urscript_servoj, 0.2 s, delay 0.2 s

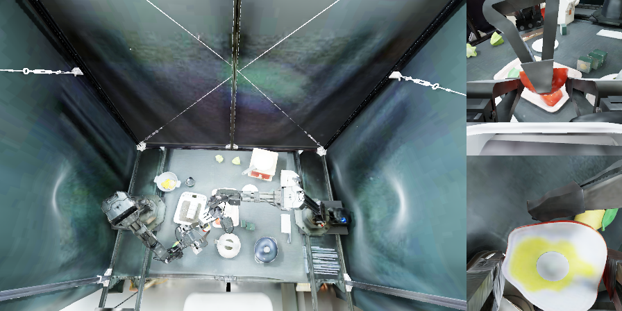R joints -4 35 -28 37 68 -150, -80 123 145, -54 30 -79, -55 58 60, 50. L joints -49 6 40 76 77 -129, -84 125 140, 64 -70 -32, -76 -64 -11, 47. Camera -218 7 1238, 44 -1 -90, 2 -100 2
servoj([-0.0781, 0.6054, -0.4906, 0.6458, 1.1818, -2.6201]) # right
rq_move(61) # right
servoj([-0.8514, 0.1024, 0.6930, 1.3221, 1.3478, -2.2589]) # left
rq_move(72) # left

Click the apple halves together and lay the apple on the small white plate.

servoj([-0.0750, 0.6077, -0.4958, 0.6451, 1.1915, -2.6181]) # right
rq_move(84) # right
servoj([-0.8582, 0.0937, 0.6798, 1.3108, 1.3514, -2.2432]) # left
rq_move(99) # left
